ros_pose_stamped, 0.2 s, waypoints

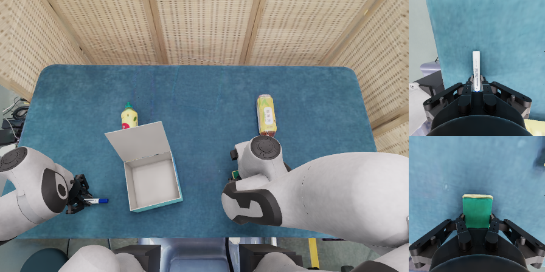R 293 -163 19, -10 -3 -99, 25 -97 0, 53. L 239 389 24, -18 -10 -98, 98 3 -19, 15. Camera 158 -5 856, 36 -1 -93, -1 -100 1
right_pose: {position: {x: 0.2932, y: -0.1632, z: 0.0188}, orientation: {x: 0.991, y: 0.127, z: -0.051, w: 0.008}}
right_gripper: {position: 0.0530}
left_pose: {position: {x: 0.2386, y: 0.3885, z: 0.0236}, orientation: {x: -0.689, y: -0.717, z: 0.101, w: 0.032}}
left_gripper: {position: 0.0152}

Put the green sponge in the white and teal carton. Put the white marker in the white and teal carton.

right_pose: {position: {x: 0.2920, y: -0.1624, z: 0.0225}, orientation: {x: 0.990, y: 0.128, z: -0.053, w: 0.008}}
right_gripper: {position: 0.0132}
left_pose: {position: {x: 0.2385, y: 0.3866, z: 0.0251}, orientation: {x: -0.686, y: -0.720, z: 0.100, w: 0.031}}
left_gripper: {position: 0.0004}
